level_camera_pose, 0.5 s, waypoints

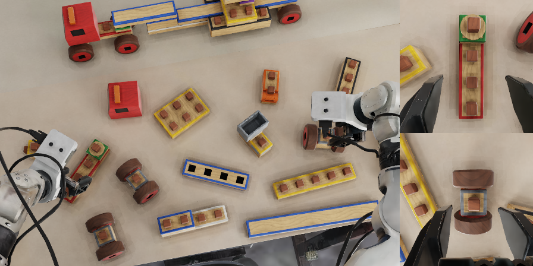R 248 856 289, -26 97 1, 8 1 100, 46. L -232 870 214, 27 86 42, 85 -1 -52, 60. Camera 929, 0 95 32, 100 0 0
R562714322474597501508501600046 L442718304527586542585499448060

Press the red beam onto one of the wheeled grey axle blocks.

R562714322474597501508501600047 L441720303526587542586500448059
